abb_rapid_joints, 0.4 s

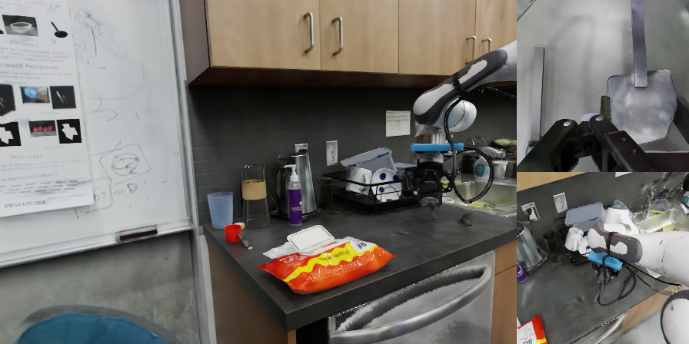R joints 103 -34 -119 -110 -18 109 40, 501 -175 75, -23 30 -93, 76 65 2, 56. Camera -105 669 333, 91 -38 -14, -39 -92 -6
MoveAbsJ [102.5,-34.3,-119.4,-109.7,-17.6,108.9,40.1], vmax, fine, tool0;
g_MoveTo 55.5;

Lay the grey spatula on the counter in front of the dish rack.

MoveAbsJ [107.9,-41.0,-123.7,-105.1,-20.5,107.4,43.1], vmax, fine, tool0;
g_MoveTo 16.0;
